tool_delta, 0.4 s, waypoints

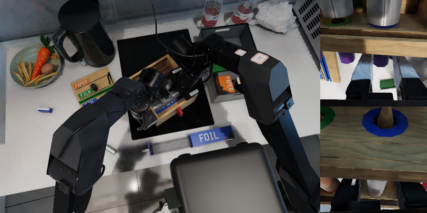R 57 671 256, -29 95 -14, 57 6 -82, 30. L -59 671 176, -5 100 7, 56 9 -82, 19. Camera 743, 0 96 29, 100 0 0

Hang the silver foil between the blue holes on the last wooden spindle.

R500499499500500500515 L501500501500500500512
